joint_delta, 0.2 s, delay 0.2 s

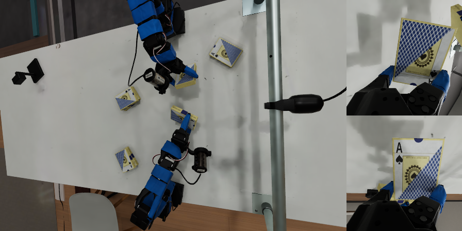R joints -13 -34 44 41 89, -70 -95 106, -18 60 -78, -97 -24 4, 65. L joints 12 -3 34 17 7, -93 43 76, -22 -63 -74, -18 -72 67, 67. Camera -251 -32 645, 36 7 -93, -93 -1 -36

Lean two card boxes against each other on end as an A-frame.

R600370673339515459 L459487514405785459
